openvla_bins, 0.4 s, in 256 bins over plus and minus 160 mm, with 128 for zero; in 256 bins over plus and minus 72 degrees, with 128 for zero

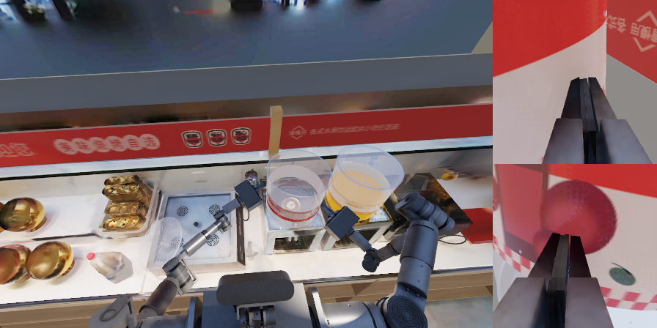R 383 206 1094, -64 -68 35, -77 55 -32, 0. L 105 108 1193, 84 -52 14, -51 -66 55, 0. Camera 1380, -3 -68 -73

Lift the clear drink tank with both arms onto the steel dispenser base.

130 129 130 129 129 128 0 128 127 128 128 128 128 0
